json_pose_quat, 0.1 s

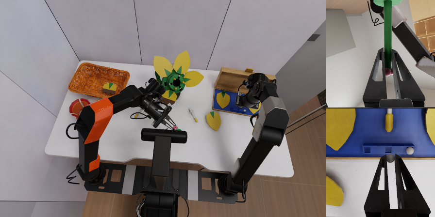R 375 -387 59, 23 -4 -97, -12 -99 1, 10. L 178 -40 177, -43 -78 -44, 78 -57 25, 9. Camera -106 -4 889, 46 2 -89, 8 -100 1
{"right": {"position": [0.375, -0.387, 0.059], "rotation": [0.014, 0.991, -0.060, 0.116], "gripper": 0.010}, "left": {"position": [0.178, -0.040, 0.177], "rotation": [0.329, 0.785, 0.326, -0.413], "gripper": 0.009}}

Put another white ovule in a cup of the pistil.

{"right": {"position": [0.371, -0.382, 0.061], "rotation": [0.009, 0.992, -0.044, 0.117], "gripper": 0.004}, "left": {"gripper": 0.000}}
